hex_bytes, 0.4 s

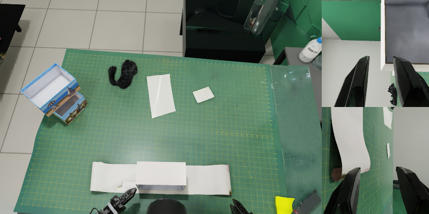R 311 1041 78, -46 32 83, 3 -93 37, 40. L -89 1005 125, 75 1 66, -1 100 0, 28. Camera 1151, 1 90 44, 100 -2 0

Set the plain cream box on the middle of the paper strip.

8008008008008008007EA77278C72E800800800A59
